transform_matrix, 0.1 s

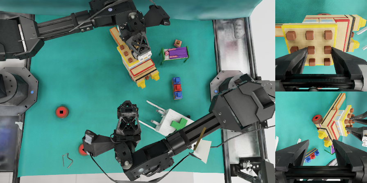R -96 -7 222, 72 6 -70, 70 -1 72, 48. L 124 -35 173, -17 -10 -98, -85 -49 20, 45. Camera -145 -12 826, 18 -5 -98, 0 -100 5
right matrix: -0.034 0.697 0.716 -0.096 0.998 -0.013 0.060 -0.007 0.051 0.717 -0.696 0.222; gripper: 0.048
left matrix: 0.505 -0.846 -0.171 0.124 -0.863 -0.494 -0.104 -0.035 0.004 0.200 -0.980 0.173; gripper: 0.045

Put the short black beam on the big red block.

right matrix: -0.035 0.697 0.717 -0.096 0.998 -0.011 0.059 -0.007 0.049 0.717 -0.695 0.222
left matrix: 0.496 -0.851 -0.174 0.122 -0.868 -0.485 -0.101 -0.033 0.001 0.202 -0.979 0.168; gripper: 0.000
